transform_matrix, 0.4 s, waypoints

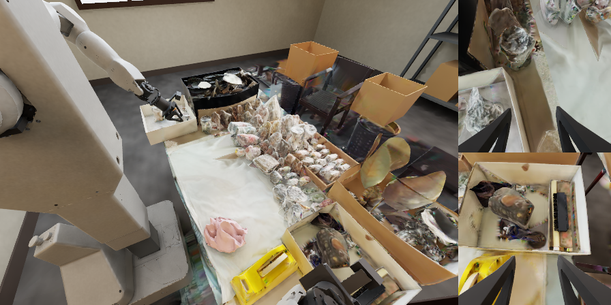R 554 -554 192, 66 4 -75, 7 -100 0, 49. L 383 334 150, 62 -16 -77, -22 -97 2, 52. Camera 298 -517 721, 28 64 -72, 92 -40 0
right matrix: 0.747 0.068 0.662 0.554 0.051 -0.998 0.045 -0.554 0.663 0.000 -0.749 0.192; gripper: 0.049
left matrix: 0.750 -0.222 0.624 0.383 -0.155 -0.975 -0.161 0.334 0.644 0.024 -0.765 0.150; gripper: 0.052

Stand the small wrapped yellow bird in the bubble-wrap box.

right matrix: 0.747 0.068 0.662 0.554 0.051 -0.998 0.044 -0.555 0.663 0.001 -0.748 0.192
left matrix: 0.756 -0.070 0.651 0.466 0.031 -0.989 -0.143 0.194 0.654 0.128 -0.745 0.131
